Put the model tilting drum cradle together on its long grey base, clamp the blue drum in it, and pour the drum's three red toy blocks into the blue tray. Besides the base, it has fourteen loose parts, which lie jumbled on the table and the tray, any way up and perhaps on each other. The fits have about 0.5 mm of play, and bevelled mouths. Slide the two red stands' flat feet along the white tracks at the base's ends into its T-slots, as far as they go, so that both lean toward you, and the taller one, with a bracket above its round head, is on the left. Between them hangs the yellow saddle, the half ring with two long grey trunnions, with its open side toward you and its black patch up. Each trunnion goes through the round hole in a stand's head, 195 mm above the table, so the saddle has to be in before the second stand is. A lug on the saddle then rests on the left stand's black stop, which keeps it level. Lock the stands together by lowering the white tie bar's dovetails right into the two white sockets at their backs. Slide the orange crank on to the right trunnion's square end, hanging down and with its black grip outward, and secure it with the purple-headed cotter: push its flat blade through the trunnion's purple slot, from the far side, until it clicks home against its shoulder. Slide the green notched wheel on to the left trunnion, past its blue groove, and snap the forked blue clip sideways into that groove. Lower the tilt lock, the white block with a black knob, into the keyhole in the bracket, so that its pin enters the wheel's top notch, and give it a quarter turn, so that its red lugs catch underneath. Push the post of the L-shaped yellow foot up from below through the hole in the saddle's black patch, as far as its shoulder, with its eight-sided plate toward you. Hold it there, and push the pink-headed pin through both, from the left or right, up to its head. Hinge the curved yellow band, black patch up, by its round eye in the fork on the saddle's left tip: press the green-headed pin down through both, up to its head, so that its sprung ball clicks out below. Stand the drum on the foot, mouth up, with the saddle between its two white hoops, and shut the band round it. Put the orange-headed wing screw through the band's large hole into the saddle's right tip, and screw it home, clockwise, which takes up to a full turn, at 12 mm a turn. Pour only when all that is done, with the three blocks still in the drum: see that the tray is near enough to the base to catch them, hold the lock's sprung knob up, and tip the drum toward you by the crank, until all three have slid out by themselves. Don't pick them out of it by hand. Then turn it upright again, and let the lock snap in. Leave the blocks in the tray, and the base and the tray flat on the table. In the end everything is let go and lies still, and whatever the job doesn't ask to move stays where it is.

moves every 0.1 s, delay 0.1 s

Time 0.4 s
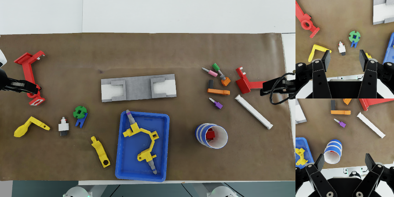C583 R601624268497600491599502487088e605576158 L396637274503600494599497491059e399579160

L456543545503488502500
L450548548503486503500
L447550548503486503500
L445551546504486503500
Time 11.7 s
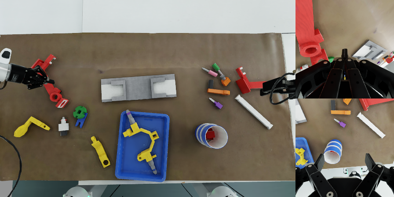C583 R601624268497600491599502487088e605576158 L388688292562578493562457566000e382598189

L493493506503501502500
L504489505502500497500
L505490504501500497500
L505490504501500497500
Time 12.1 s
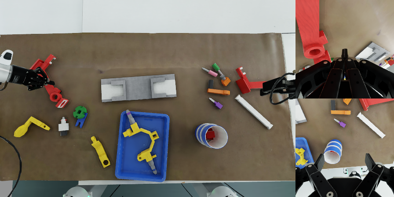C583 R601624268497600491599502487088e605576158 L386690291559580492563460566000e382598188

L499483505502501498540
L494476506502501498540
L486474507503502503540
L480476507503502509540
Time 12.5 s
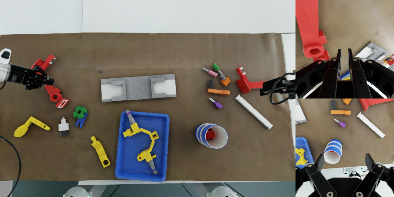C583 R601624268497600491599502487088e605576158 L384688292559581493563459566022e382598188

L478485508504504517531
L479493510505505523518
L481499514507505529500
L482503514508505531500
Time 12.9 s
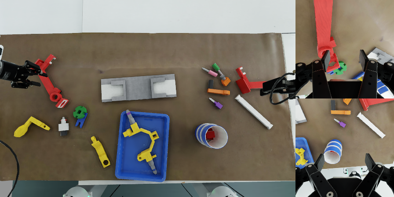C583 R601624268497600491599502487088e605576158 L376684295543590495572470562060e384596187

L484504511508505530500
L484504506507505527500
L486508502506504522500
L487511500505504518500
